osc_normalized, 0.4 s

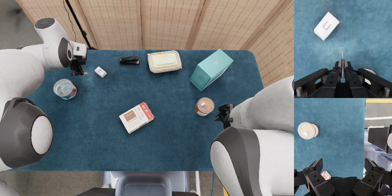R 330 -244 311, 0 0 -100, -100 -1 0, 85. L 664 365 95, 0 -1 -100, -100 -10 0, 3. Camera 227 -6 843, 38 1 -93, 5 -100 0

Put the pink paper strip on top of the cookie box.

[0.000, 0.000, 0.000, 0.000, 0.000, 0.000, -1.00, -0.001, 0.003, -0.001, 0.000, -0.005, -0.002, 1.00]
